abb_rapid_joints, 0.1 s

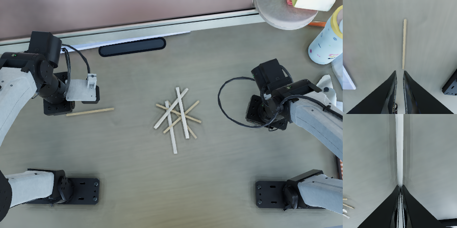R joints 22 81 41 -45 0 39, 205 -225 26, 7 3 -100, -28 -96 -5, 7. L joints -4 82 53 -60 1 78, 230 291 74, 1 -2 -100, -99 -15 -1, 16. Camera 1 -1 856, 25 2 -97, 2 -100 -2
T_ROB_R: MoveAbsJ [22.3,81.1,40.6,-45.4,-0.4,38.9], vmax, fine, tool0;
T_ROB_R: g_MoveTo 7.4;
T_ROB_L: MoveAbsJ [-3.5,82.4,53.4,-60.4,1.4,77.6], vmax, fine, tool0;
T_ROB_L: g_MoveTo 16.1;

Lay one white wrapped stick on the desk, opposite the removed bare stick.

T_ROB_R: MoveAbsJ [21.9,83.7,39.3,-43.8,0.4,41.5], vmax, fine, tool0;
T_ROB_R: g_MoveTo 20.5;
T_ROB_L: g_MoveTo 15.3;
